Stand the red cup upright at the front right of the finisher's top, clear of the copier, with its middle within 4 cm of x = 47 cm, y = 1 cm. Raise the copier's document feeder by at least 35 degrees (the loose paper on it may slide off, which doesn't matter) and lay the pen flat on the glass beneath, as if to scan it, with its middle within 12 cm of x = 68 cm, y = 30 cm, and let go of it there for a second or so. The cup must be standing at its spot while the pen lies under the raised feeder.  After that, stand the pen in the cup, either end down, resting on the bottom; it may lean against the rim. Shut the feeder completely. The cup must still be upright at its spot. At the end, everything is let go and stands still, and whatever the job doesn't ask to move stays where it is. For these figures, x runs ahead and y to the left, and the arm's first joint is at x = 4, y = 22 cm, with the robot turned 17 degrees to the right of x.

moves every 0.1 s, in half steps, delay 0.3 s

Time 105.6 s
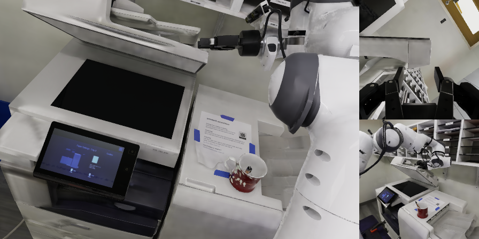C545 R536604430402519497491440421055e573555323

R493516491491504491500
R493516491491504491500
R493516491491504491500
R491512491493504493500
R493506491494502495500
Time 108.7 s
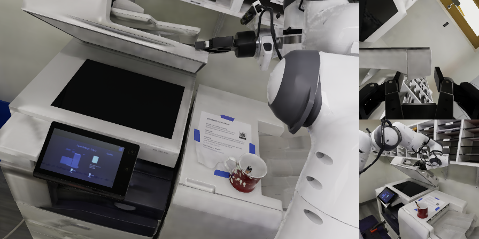C545 R534607429403524497487437424055e572553322

R500498496500500500460
R498498496500500500466
R498498496500500500471
R498498496500500500471
R498498496500500500471
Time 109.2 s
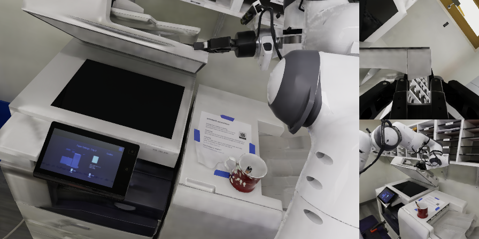C545 R534607429403524497487437424029e572553322

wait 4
R496514483
R493528469502498498490
R491552451509496493490
R487574434515492488490
R488580430516490486490
R486592426518490482490
R486598424521490478490
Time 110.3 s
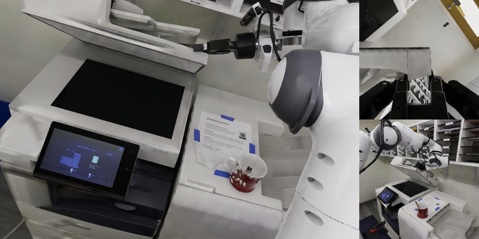C545 R534610427403525497487439422029e571552320

R488602426521490476490
R488606428521490474490
R490610430521490474490
R491606435521492474490
R491610439521492474490
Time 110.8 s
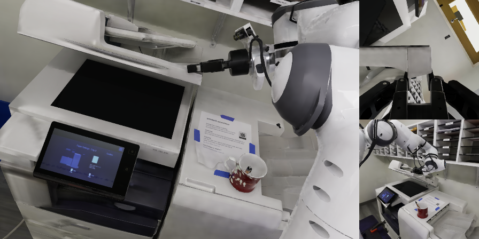C545 R532624416406535495486451414029e569547316

R492612441523492472490
R494610445521492474490
R494612449521492472490
R495612453523494472490
R497608457521494472490
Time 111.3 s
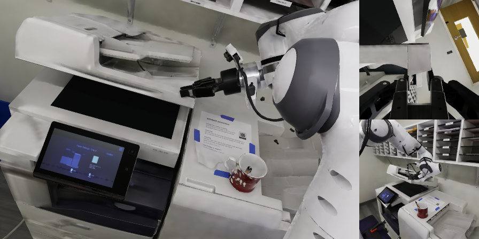C545 R530639409411545497485463408029e567544312

R498610462521494472490
R498610466523494472490
R499602470521496474490
R501598474521496476490
R501594476521498478490
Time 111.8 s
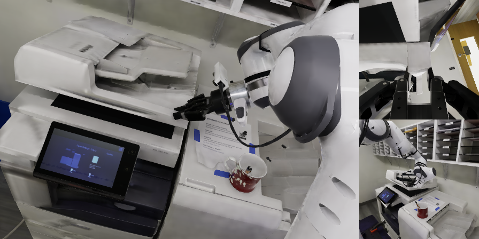C545 R529658402419558501484478404029e564543311

R502572482516498486490
R504566484513498487490
R504564486513498487490
R504562486511498487490
R504562486511498487490
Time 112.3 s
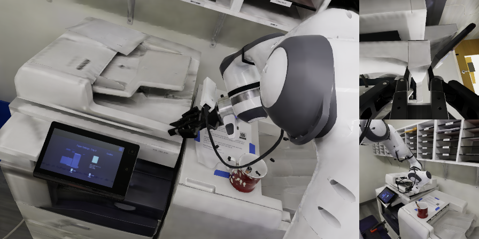C545 R529669400424565505483488402029e561543311

R503558488509498489490
R503554488509498489490
R505546490507498491490
R505544490507498491490
R505542490507498491490
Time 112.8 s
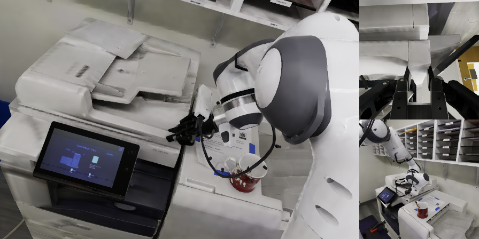C545 R529675399427568509483494402029e560544312

R505542490507498491490
R505544490507498493490
R505544490505498492490
R505544490505498492490
R505540492505498492490
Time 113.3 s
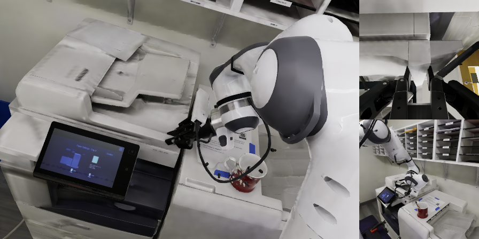C545 R529679399429570511483497402029e560545313

R505540492505498492490
R505540492505498492490
R505540492505498492490
R505540492503498492490
R505540492503498492490
R505540492503498492490
R505540492503498492490
R503530494502498496490
R503518494500500500490
R500508496
R500496498
R500496498500500500524
R500496498500500500524
R500496498500500500524
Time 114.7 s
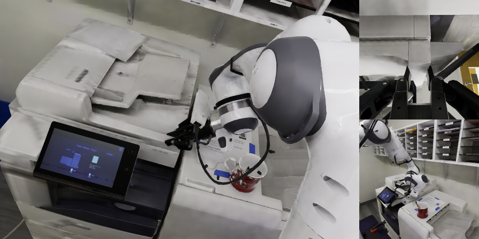C545 R529679399429570511483498402029e560545313

R502496500500500500518
R502496500500500500509
hold
hold
hold
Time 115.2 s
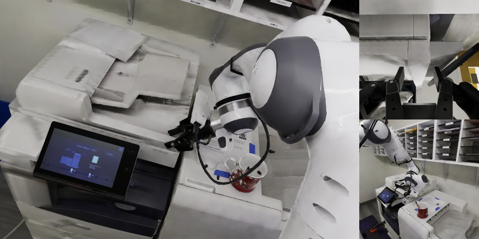C545 R528679399429569511483498401054e560545313

hold
hold
hold
hold
R504478496
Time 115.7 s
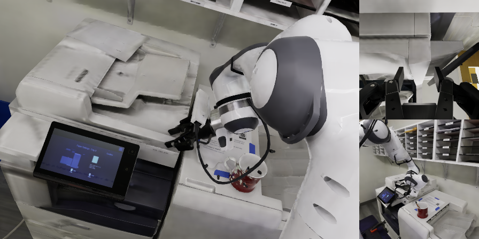C545 R529678399429569511483498401054e560545313

R506454497
R509418487
R512390479500500496500
R504388442499500490500
R494396407498500486500
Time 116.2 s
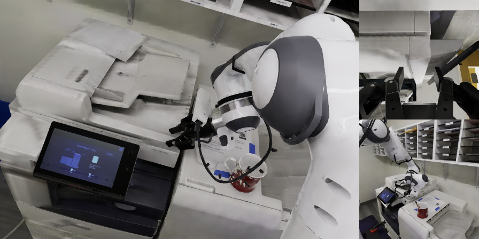C545 R529674399429569511483498401054e560542309

R484420388498500482507
R484440386498502480507
R486454390498504480505
R492472423500504484500
R494474429502504484500
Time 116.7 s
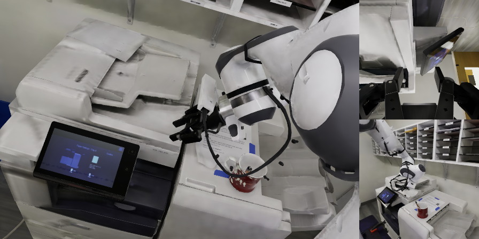C545 R528657386433574508485497401061e562533291

R494472429502502482500
R493470421500502480500
R494472441502502484500
R494470443504504484507
R498472447504504484507
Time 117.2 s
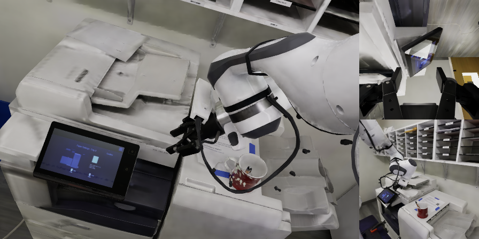C545 R525652371439579506485496401061e564529272

R498474447504504484505
R499476456504504484500
R500478464506504487500
R506484481505504489500
R507488489505504490500
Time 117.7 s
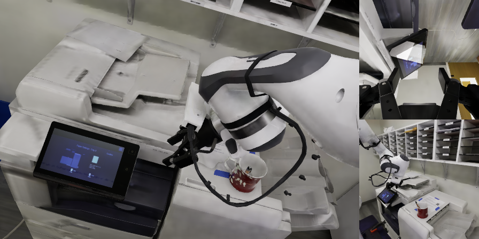C545 R523648359444583505485496401068e566528257

R509490493505504490500
R509490495505504490500
R509490495505504490500
R509490495505504490500
R511488495505504490500
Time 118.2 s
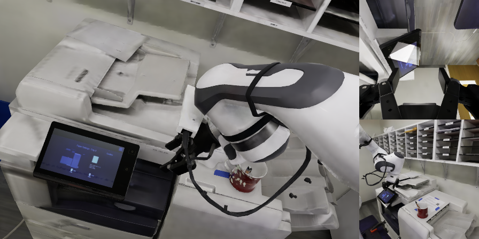C545 R521646353447584505485496401068e567530248

R510490499503502490500
R512492503503502492500
R511494507503502494500
R511496509503502494500
R511496511503502494500
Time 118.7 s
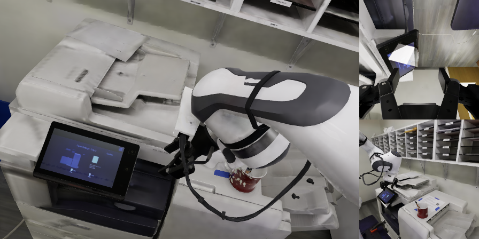C545 R521644350449586506484497401068e568531244

R511496513503502494500
R511494513503504494500
R509494513
R505494511
R503496510
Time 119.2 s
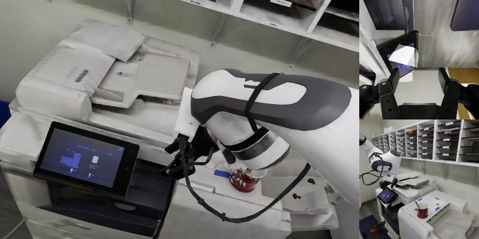C545 R522645350450586506484498401068e567531243

R501498508
R499498506
R499500506
hold
hold
